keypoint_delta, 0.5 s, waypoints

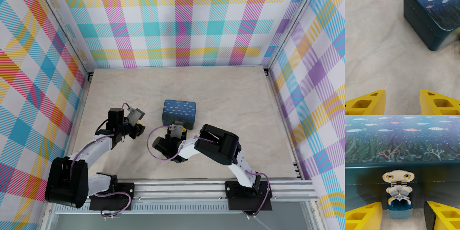R 5 939 469, 15 36 92, 99 -1 -16, 43. L -184 868 462, 45 68 58, 79 0 -61, 34. Camera 966, -2 86 51, 100 3 0

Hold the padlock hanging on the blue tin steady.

R502507506498503498489503502 L500500500497501501504502495
